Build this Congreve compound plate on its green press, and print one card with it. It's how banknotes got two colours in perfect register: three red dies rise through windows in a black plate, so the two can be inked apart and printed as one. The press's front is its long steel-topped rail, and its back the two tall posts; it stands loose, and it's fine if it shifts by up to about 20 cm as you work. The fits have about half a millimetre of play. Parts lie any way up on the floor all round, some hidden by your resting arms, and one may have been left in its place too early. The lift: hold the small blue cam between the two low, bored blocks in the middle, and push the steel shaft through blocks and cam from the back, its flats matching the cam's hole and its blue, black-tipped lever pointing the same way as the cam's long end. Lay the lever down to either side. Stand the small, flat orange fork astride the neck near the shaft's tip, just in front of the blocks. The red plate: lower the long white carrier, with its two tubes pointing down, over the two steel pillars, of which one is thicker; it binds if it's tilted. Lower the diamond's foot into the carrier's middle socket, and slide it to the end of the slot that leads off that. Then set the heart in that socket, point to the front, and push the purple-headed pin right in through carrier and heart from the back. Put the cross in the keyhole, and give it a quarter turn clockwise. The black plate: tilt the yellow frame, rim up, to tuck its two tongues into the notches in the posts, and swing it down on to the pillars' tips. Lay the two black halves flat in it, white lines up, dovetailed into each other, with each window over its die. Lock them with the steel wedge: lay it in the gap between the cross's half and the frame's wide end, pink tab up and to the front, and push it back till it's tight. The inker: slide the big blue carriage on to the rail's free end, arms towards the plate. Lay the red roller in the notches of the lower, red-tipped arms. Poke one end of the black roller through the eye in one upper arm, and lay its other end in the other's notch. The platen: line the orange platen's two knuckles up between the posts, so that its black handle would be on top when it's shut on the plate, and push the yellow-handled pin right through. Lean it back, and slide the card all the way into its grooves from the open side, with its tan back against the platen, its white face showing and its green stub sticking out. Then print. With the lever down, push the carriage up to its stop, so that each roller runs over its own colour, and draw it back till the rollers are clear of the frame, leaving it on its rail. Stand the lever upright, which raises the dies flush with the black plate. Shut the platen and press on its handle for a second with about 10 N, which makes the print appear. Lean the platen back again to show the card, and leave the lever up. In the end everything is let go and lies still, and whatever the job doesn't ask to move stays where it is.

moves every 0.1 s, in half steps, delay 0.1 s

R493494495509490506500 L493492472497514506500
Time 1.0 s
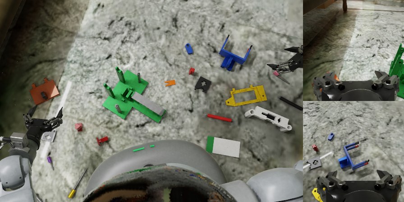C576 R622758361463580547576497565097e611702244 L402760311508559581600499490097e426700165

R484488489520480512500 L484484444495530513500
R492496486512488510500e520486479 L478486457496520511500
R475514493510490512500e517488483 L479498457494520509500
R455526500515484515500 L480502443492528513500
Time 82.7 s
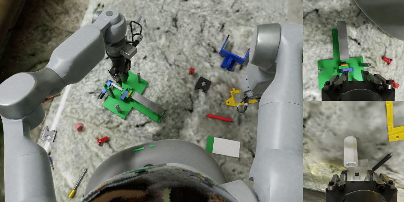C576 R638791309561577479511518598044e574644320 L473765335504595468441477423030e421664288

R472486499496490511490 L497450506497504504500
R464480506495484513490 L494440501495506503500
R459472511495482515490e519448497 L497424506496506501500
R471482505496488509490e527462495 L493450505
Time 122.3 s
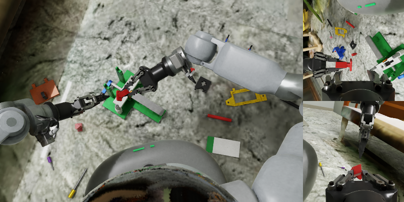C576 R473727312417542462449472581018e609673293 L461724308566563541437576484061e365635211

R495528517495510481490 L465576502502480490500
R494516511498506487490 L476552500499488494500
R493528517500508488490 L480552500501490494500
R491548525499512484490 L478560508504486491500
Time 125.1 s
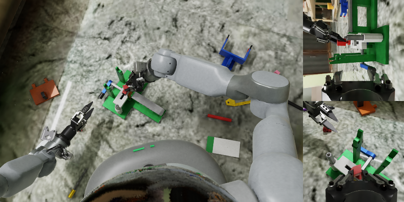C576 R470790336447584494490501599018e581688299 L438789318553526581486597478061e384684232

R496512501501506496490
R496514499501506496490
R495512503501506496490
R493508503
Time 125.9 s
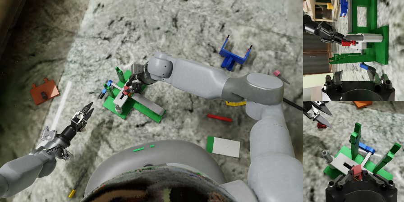C576 R470795336450587497495501600018e579689298 L438789318553526581486597478061e384684232

R496496501
R496496501
R496498501
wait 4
R498502502500498500490
R496502501498496502490
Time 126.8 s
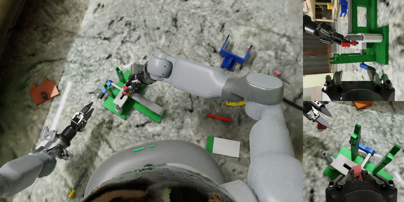C576 R469794336450586497495501600018e578690298 L438789318553526581486597478061e384684232

R496506499
R500510500
R503510496
R503510496
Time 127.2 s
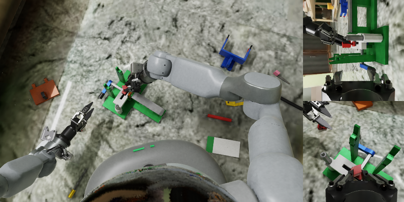C576 R469795337449586495494501600018e577690299 L438789318553526581486597478061e384684232

R502512498
R502516498
R502522498
R502526498
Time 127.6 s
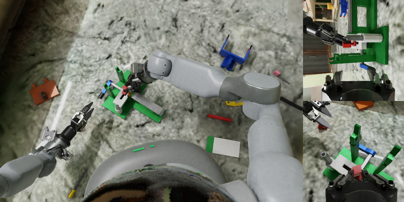C576 R468796337448585495493502600018e577690299 L438789318553526581486597478061e384684232

R504528499e489500504
R504526499e489498504
R507524497
R500500500500500500490
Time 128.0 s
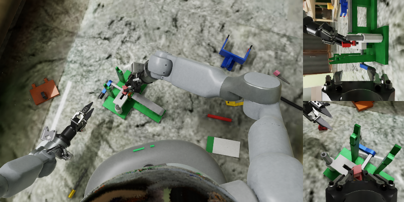C576 R468796337448585495493502600018e577690299 L438789318553526581486597478061e384684232

R500500500500500500490
R502490502
R502494502
R500494500
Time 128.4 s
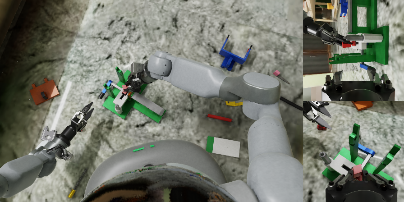C576 R468796337448585495493502600018e577690299 L438789318553526581486597478061e384684232

hold
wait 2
R502498500500500508490
R503496496501498516490
R507502495500500510490
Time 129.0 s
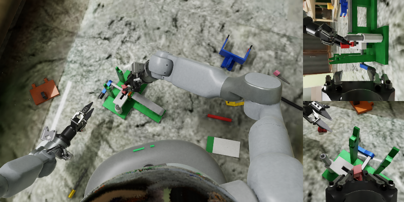C576 R468794337444583495493501600018e578690298 L438789318553526581486597478061e384684232

R507502497
R496498499
hold
hold
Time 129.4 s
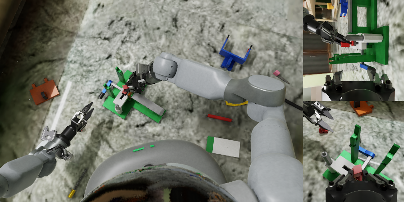C576 R469795337442581495493501600018e580690297 L438789318553526581486597478061e384684232

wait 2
R498500498
R496500497500500502490
R498502498
R500506498
R500508500
R500508498
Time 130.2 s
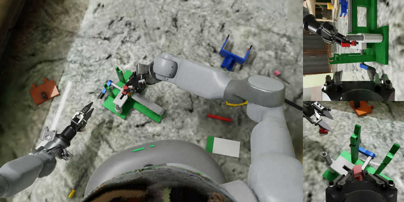C576 R468795337441581495493501600018e580691297 L438789318553526581486597478061e384684232

R500506498
R500508498
R500506498
R500504498
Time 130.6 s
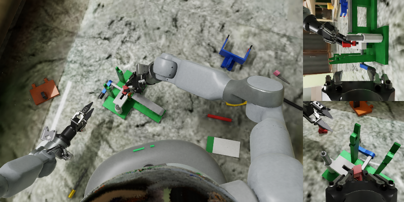C576 R468796337441581495493501600018e579691296 L438789318553526581486597478061e384684232

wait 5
R500506498
R500510498
R501512496
R500514498
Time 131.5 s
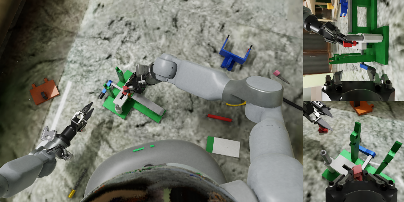C576 R468797336441581495493501600018e579691296 L438789318553526581486597478061e384684232

R500514498
R500514500
R500508500
hold
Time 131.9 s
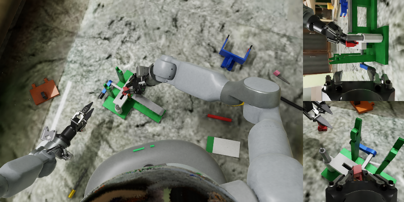C576 R468800336441581495493501600018e578692296 L438789318553526581486597478061e384684232

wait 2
R497502493
R494500489
R491500484
R488500479
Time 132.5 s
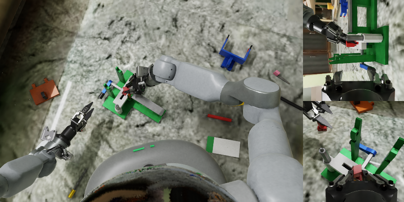C576 R468800336442581496493500600018e578692296 L438789318553526581486597478061e384684232

R484502475
R483502472
R480500468
R476500463
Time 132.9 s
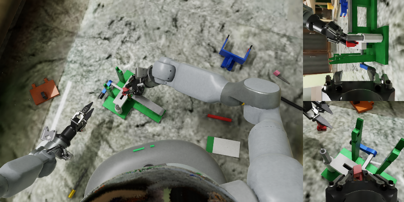C576 R468800336442582497494499600018e578693295 L438789318553526581486597478061e384684232

R475500461495496503490
R476500463495496503490
R478500465495496503490
R475500461495496503490
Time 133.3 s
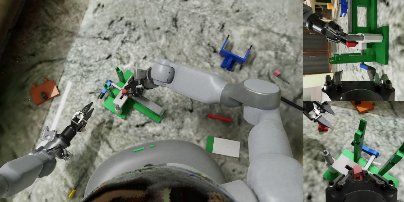C576 R467800334442582497494499600018e578693295 L438789318553526581486597478061e384684232

R473500458
R475500459
R475500461495496503490
R475500461495496503490
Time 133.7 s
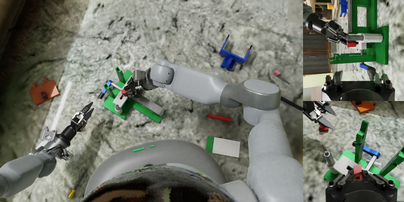C576 R466800333442582497494499600018e578693295 L438789318553526581486597478061e384684232

R475500461495496503490
R475500461495496503490
R476500463495496503490
R478500463495496503490
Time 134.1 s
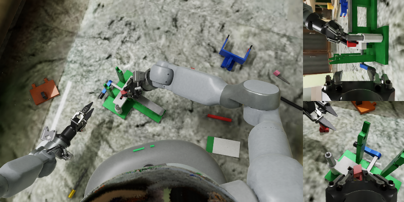C576 R466800332442582497495499600018e578694295 L438789318553526581486597478061e384684232

R478500465495496503490
R480500468495496503490
R480500468
R480500468
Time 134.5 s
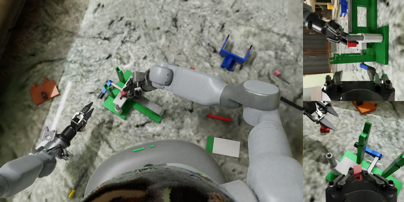C576 R465800332442582497494500600018e578694294 L438789318553526581486597478061e384684232

R481500470
R481500470
R483500472
R483500472
R483500472
R483500472
R483500472
R483500472
R483500472
R483500472
R483500472
R484500475
R486500479
R485500481
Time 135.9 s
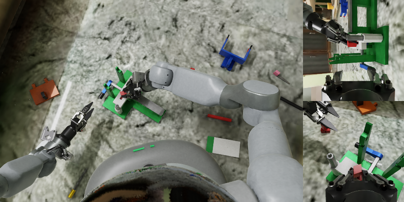C576 R465800331442581497494500600018e578694294 L438789318553526581486597478061e384684232

R487500483
R487500483
R487500483
R487500483
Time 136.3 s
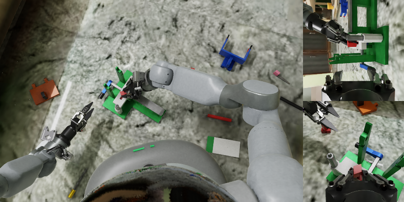C576 R465800331442581496494501600018e578694295 L438789318553526581486597478061e384684232

R487500483
R487500483
R487500483
R487500483
R487500483
R487500483
R487500483
R487500483
R487500483
R487500483
R487500483
R486500485
R486500485
R486500485
R486500485
R486500485
R486500485
R486500485
R486500485
R486500485
R486500485
R486500485
R486500485
R486500485
R486500485
R485500485
R485500485
R485500485
R485500485
R485500485
R485500485
R485500485
R485500485
R485500485
R485500485
R485500485
R485500485
R485500485
R485500485
R485500485
R488500490
R493500493
R497500495
R500500498
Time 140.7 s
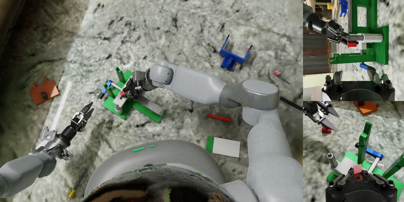C576 R465800331442581495493501600018e577694295 L438789318553526581486597478061e384684232

R498500498500500500514
R498500498500500500507
R498500498500500500505
hold
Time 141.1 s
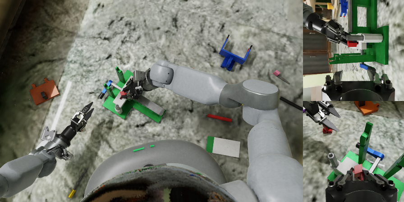C576 R465800331441581494493502600022e577694295 L438789318553526581486597478061e384684232

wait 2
R498494502
R498490502
R498490502502500500478
R500494502500500500477
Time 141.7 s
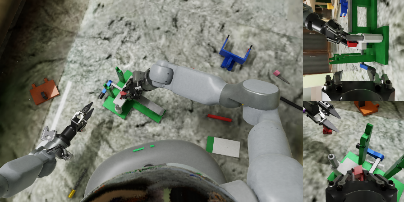C576 R465799331441581495493501600020e578693295 L438789318553526581486597478061e384684232

R502498500500500500483
R502498500500500500483
R502498500500500500483
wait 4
R498500498
R495500495
R494500491
R490500488
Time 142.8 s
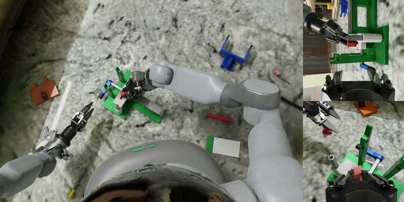C576 R465799331442581495493501600018e578693295 L438789318553526581486597478061e384684232

R489500484
R487500481
R489500484
R490500486
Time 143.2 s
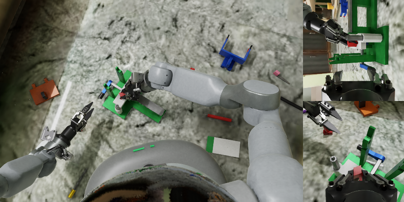C576 R464799329442581495493501600018e578694294 L438789318553526581486597478061e384684232

R492500488
R492500488
R492500490
R492500490
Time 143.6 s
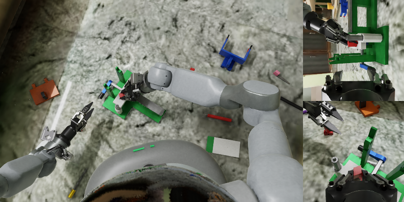C576 R463799329442581495493501600018e578694294 L438789318553526581486597478061e384684232

R494500491
R495500493
R495500493
R495500493
R495500493
R495500495
R495500495
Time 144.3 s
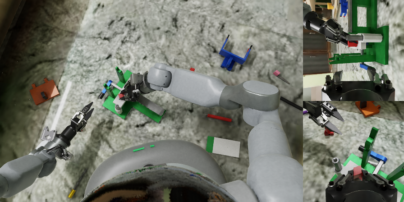C576 R463799328442581495493501600018e578694294 L438789318553526581486597478061e384684232

R496500497
R496500497
R496500497
R496500497
R496500497
R496500497
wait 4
R500500498
R500500500
R500500500500502500514
R500500500500502500508
R500500500500500500507
R505500507
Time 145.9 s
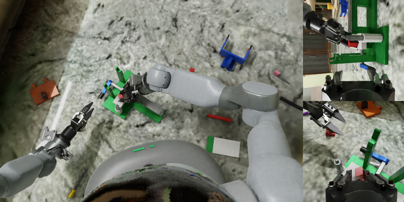C576 R462799327441581495493501600025e577694294 L438789318553526581486597478061e384684232

R507500507
R507500507
R511494508
R515488509
R523478508
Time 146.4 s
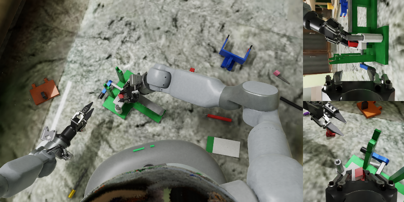C576 R462798327441581494492501600026e578694294 L438789318553526581486597478061e384684232

R529474509
R531470510
R533470510
R536456513501504504500 L494500491486496501500
